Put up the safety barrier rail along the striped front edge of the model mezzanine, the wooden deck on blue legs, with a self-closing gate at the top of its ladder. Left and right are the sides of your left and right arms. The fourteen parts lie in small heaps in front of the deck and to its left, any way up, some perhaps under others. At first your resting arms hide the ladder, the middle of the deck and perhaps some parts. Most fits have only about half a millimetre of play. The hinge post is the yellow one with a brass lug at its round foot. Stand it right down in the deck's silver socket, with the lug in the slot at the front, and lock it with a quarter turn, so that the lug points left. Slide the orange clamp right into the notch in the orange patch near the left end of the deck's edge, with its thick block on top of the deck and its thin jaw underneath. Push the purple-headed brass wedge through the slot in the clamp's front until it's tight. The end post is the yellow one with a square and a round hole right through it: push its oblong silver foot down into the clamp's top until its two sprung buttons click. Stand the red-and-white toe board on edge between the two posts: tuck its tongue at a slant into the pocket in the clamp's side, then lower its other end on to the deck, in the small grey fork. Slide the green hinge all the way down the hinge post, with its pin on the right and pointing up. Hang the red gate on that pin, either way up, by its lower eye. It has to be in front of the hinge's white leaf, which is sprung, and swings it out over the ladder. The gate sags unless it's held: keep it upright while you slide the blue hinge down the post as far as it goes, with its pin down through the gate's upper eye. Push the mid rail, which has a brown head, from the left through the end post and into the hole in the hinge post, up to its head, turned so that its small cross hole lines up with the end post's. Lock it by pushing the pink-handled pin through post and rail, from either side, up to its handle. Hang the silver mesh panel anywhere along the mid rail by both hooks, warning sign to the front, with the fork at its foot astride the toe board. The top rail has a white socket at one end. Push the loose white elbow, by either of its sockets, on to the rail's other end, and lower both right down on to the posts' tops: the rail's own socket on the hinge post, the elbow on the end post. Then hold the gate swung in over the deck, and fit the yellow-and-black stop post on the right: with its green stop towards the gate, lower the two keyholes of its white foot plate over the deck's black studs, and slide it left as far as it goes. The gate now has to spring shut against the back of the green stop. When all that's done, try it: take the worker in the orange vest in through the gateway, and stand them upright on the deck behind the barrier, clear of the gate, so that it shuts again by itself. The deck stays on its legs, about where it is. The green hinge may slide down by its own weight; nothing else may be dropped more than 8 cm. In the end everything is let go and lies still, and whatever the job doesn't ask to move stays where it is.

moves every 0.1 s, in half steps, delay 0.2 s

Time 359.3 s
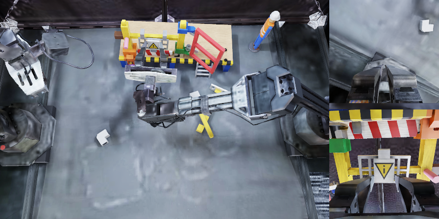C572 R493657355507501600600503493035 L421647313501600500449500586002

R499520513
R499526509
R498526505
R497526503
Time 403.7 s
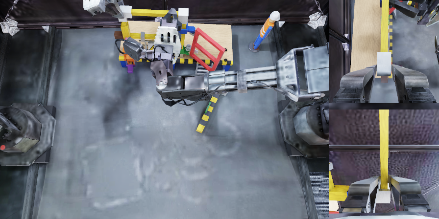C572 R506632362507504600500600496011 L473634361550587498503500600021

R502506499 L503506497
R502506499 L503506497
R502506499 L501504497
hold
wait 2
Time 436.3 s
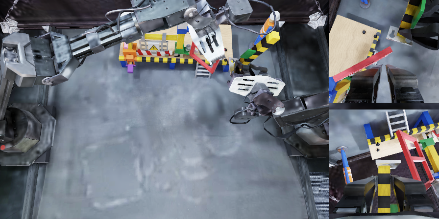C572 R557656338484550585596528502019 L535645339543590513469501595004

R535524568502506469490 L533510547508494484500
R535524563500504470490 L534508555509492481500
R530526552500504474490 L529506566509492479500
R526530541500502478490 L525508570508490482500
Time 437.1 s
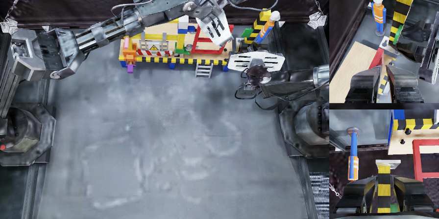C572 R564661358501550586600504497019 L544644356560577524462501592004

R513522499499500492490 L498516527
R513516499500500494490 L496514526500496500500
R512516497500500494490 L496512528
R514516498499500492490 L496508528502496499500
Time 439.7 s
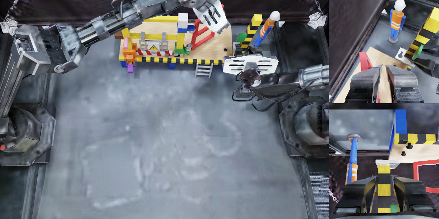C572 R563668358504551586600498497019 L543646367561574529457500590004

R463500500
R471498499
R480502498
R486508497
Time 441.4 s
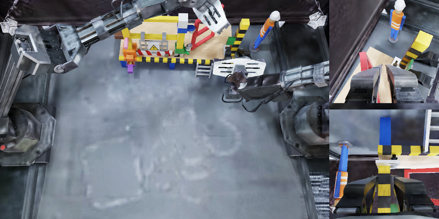C572 R557673359504551586600499496019 L543646367561574529457500590004

hold
hold
hold
R498498501
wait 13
R500502500
hold
hold
R499504498
R500506500
R500506500
R500506500
R500506500
R500508500
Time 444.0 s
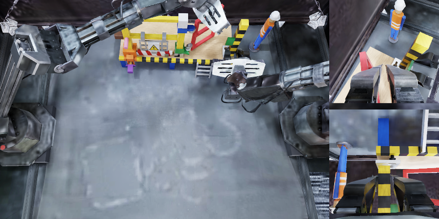C572 R557673359503552586600499497019 L543646367561574529457500590004

R502510499
R500512500
R502512499
R502514499
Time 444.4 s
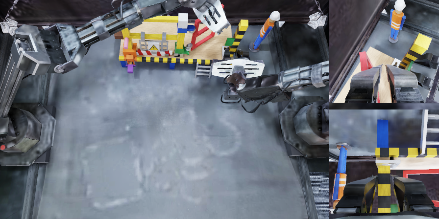C572 R556674359503552586600500497019 L543646367561574529457500590004

R500500500
R500500500
hold
hold
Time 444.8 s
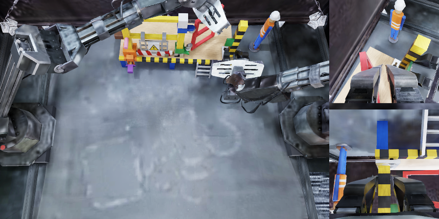C572 R556674359503551586600500496019 L543646367561574529457500590004

hold
R500492500
R500484500
R500478500502500504490
R503474501502502506490
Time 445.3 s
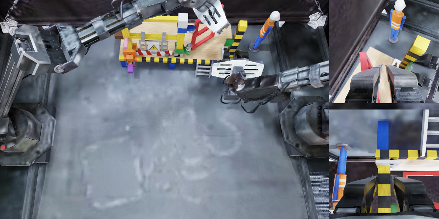C572 R556674359503552586600499497019 L543646367561574529457500590004

R503480501
R503488501
R502492499
R502494499
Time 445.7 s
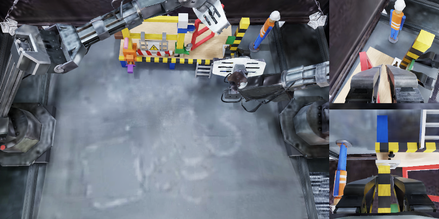C572 R556671359503552586600500496019 L543646367561574529457500590004

R502494499
R500494500
hold
hold
hold
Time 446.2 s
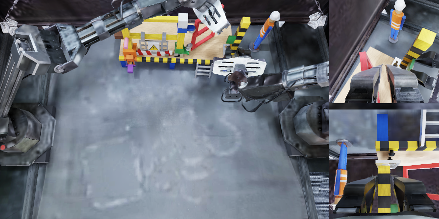C572 R557671359503551586600501496019 L543646367561574529457500590004

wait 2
R500506500
R503514501
R503516501
R503516501
R504514500
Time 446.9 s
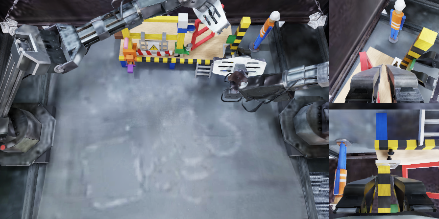C572 R556671359502551586600502496019 L543646367561574529457500590004

R506512500
R506512500
R506510500
R506510500
R506510500
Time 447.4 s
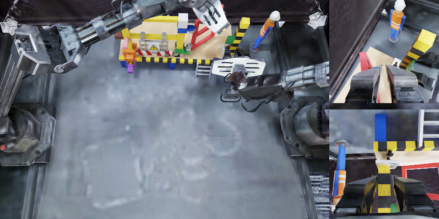C572 R556671359502551586600502496019 L544646367561574529457500590004

R504506500
R503504501
hold
hold
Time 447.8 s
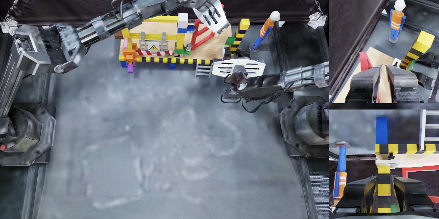C572 R556672359503551586600501496019 L544646367561574529457500590004

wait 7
R500502500
R500502500
R501502502
R501504502
R500504500
R500504500
R500504500
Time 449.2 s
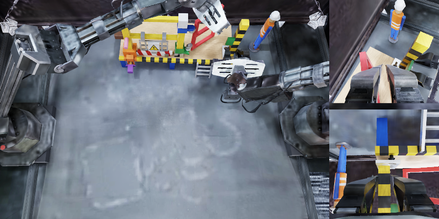C572 R556673359503551586600501496019 L544646367561574529457500590004

R500504500
R502504499
R500506500
R500508500
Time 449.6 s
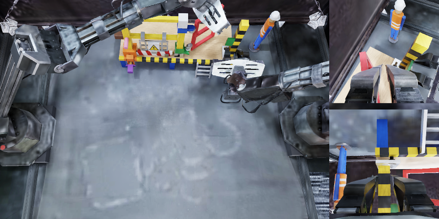C572 R556674359503551586600501496019 L544646367561574529457500590004

R500512500
R500512500
R500508500
R502504499
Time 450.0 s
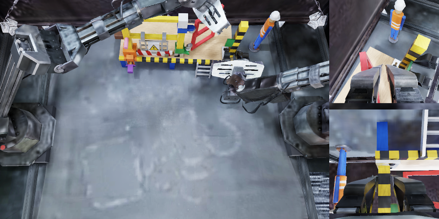C572 R556675359503551586600501496019 L544646367561574529457500590004

hold
hold
R500502500500500500524
R502502499500500500524
R502502499500500500520
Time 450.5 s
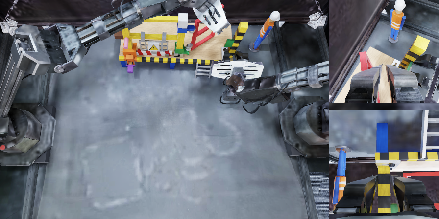C572 R556676359503551586600501496021 L544646367561574529457500590004

hold
hold
hold
hold
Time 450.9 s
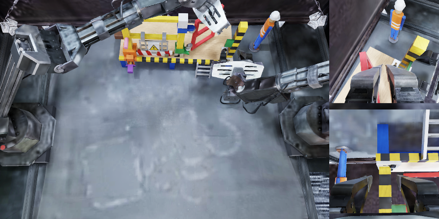C572 R557676359503551586600501496042 L544646367561574529457500590004

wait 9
R494498496
R488498492
R488500492
R481498491
R477496492
R481496495
R481496497
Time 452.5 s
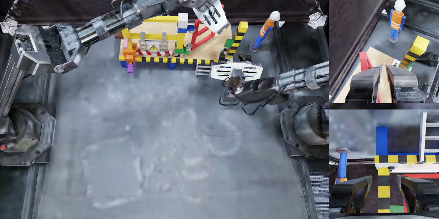C572 R556676358503551586600501496042 L544646367561574529457500590004

R480496498
R478496498
R475496497
R475496497
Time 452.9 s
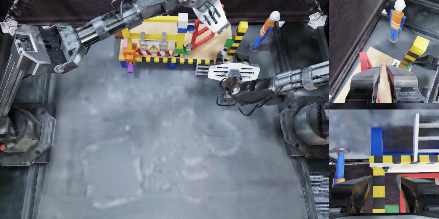C572 R554676357503551586600501495042 L544646367561574529457500590004

R475496497
R481498497
R486496497
R490496498
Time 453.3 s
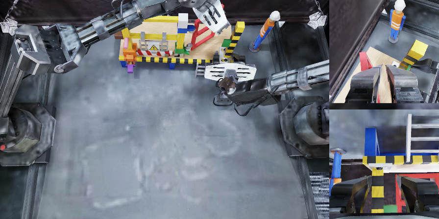C572 R551676357504551586600501495042 L544646367561574529457500590004

R488494498
R490496498
R490496498
R493496499
R493496499
